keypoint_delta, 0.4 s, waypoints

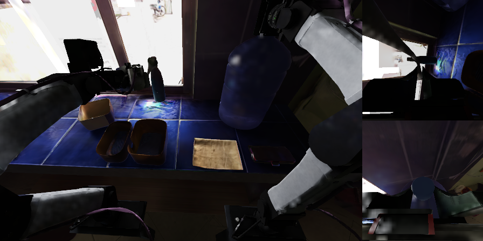R 307 123 571, 29 11 95, 96 -3 -29, 58. L -152 252 470, 69 29 66, 10 87 -48, 12. Camera 555, -2 72 70, 100 2 0

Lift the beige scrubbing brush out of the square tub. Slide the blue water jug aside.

R484492489541478489461482512 L576494485540428472542446451
